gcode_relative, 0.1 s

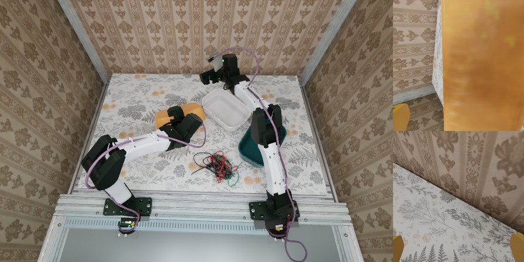R 630 -40 165, 73 52 -46, 58 -82 -1, 94. L 351 108 141, 83 20 -52, -48 -23 -85, 94. Camera -175 -6 948, 50 3 -86, 3 -100 -2

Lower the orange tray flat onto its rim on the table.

T1 G91 G1 X0.0 Y0.0 Z0.0 A0.0 B0.0 C0.0 S94.1
T2 G91 G1 X-1.8 Y-0.3 Z-3.3 A-0.1 B0.5 C0.1 S94.2
